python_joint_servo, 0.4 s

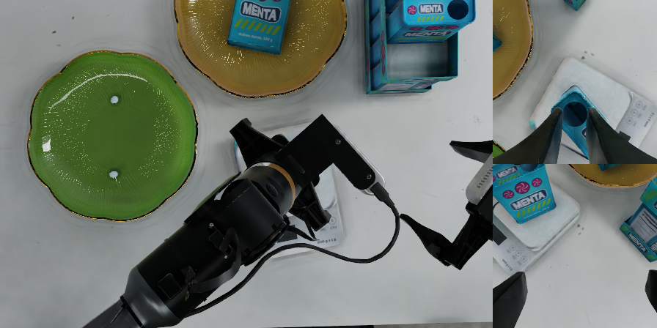R joints -20 73 -40 47 59 -97, 257 -240 158, 37 52 -77, 80 -60 -2, 99. L joints -50 111 -96 -1 57 1, 294 -72 151, 21 -27 -94, -78 -62 0, 19. Camera 288 -29 805, 0 2 -100, -4 -100 -2
right.servo_j([-0.345, 1.266, -0.696, 0.816, 1.023, -1.696])
right.gripper.move(0.099)
left.servo_j([-0.871, 1.940, -1.670, -0.022, 1.002, 0.021])
left.gripper.move(0.019)

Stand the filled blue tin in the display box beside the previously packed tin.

right.servo_j([-0.321, 1.274, -0.701, 0.818, 1.018, -1.700])
right.gripper.move(0.100)
left.servo_j([-0.806, 1.809, -1.553, -0.093, 0.994, 0.086])
left.gripper.move(0.020)
